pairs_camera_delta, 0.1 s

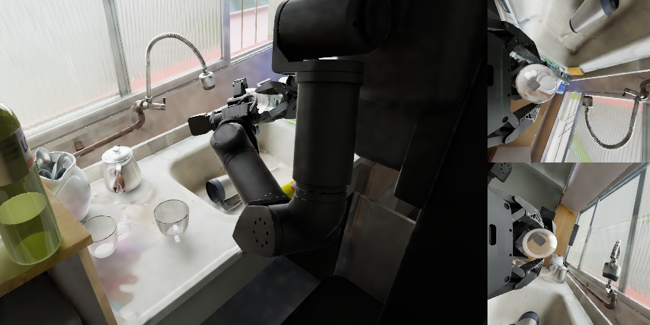R 16 -170 1056, -92 5 -39, -27 63 73, 77. L 21 -169 1072, 17 -29 94, -26 -94 -24, 93. Camera 817, 0 -81 -58

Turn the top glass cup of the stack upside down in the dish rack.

R: position x=+0 y=+1 z=+2 rotation rx=+0.2 ry=+0.2 rz=+0.0 grip=-41 | L: position x=-1 y=+0 z=+0 rotation rx=+0.1 ry=+0.0 rz=+0.0 grip=+2
